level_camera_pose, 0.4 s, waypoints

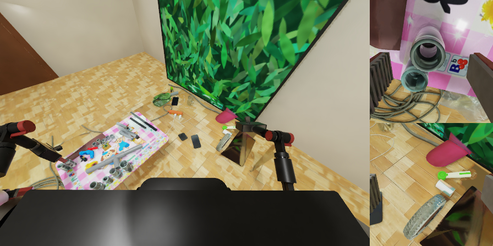R 406 652 509, 2 64 76, 100 -2 -1, 70. L -741 701 264, -1 100 0, 89 0 -45, 52. Base. Camera 811, 1 79 61, 100 -1 0
R602663377502564576600498499070 L315675316499600500589500455052 B500500500

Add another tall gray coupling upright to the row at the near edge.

R601663377502564577600498498070 L313686315500600500589500455050
